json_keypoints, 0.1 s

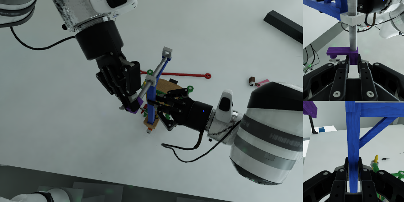R 358 29 327, 32 93 -18, 95 -32 1, 17. L 284 69 437, -56 -45 -70, -27 -69 67, 18. Camera 140 8 756, 45 5 -89, 14 -99 1
{"right": {"points": [320.1, -82.5, 349.3, 340.8, 35.0, 327.0, 375.4, 23.3, 327.3]}, "left": {"points": [350.4, 123.7, 520.9, 278.5, 55.9, 450.3, 288.8, 82.6, 424.6]}}

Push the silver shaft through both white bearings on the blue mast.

{"right": {"points": [320.2, -82.5, 349.3, 348.4, 32.4, 327.0, 367.5, 26.0, 327.2]}, "left": {"points": [356.0, 118.5, 521.1, 286.4, 57.5, 444.0, 291.6, 71.5, 430.8]}}
